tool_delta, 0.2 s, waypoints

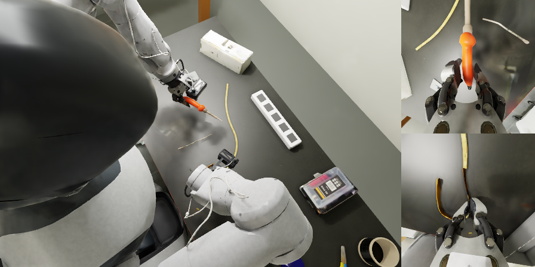R 61 958 198, 17 96 22, 78 0 -63, 3. L -42 887 515, 47 86 -21, -58 11 -81, 24. Camera 970, 0 92 39, 100 0 0

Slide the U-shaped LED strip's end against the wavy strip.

R500500500500500500497 L473506483510507485476
